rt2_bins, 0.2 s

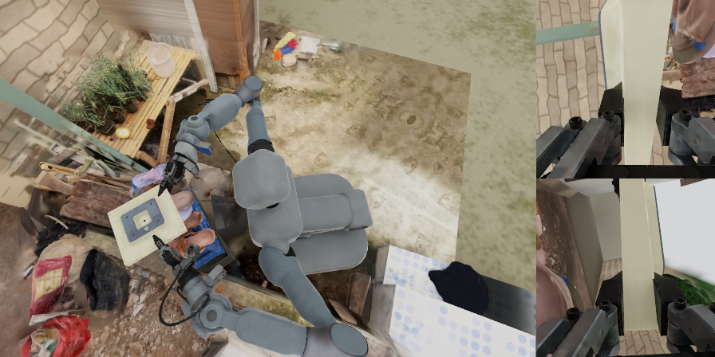R 367 -49 489, 44 89 9, 6 -13 99, 20. L 374 99 508, 60 -79 -14, -6 13 -99, 20. Camera 41 253 1307, -5 -35 -93, -99 15 0

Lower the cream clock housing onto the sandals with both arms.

0 118 123 117 125 127 124 255 119 123 116 126 128 126 255
